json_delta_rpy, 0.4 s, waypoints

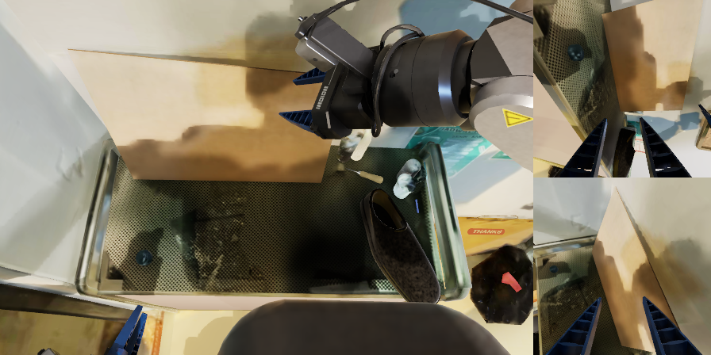R 438 -15 367, 36 66 -66, 92 -35 16, 51. L 148 237 130, 94 -23 -25, 24 -10 97, 40. Camera 136 19 784, 39 1 -92, 2 -100 0

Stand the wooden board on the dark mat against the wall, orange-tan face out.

{"done": true}
